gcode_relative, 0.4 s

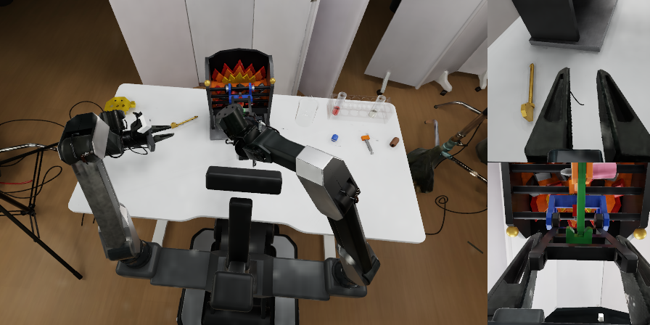R 379 30 243, 89 12 -44, -13 99 1, 60. L 396 289 110, 50 -83 -25, -86 -46 -21, 23. Camera -163 -15 902, 50 3 -87, 8 -100 1

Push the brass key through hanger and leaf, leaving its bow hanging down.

T1 G91 G1 X0.0 Y0.0 Z0.0 A0.0 B0.0 C0.0 S19.1
T2 G91 G1 X37.2 Y23.6 Z-36.1 A-0.2 B6.1 C3.9 S22.5
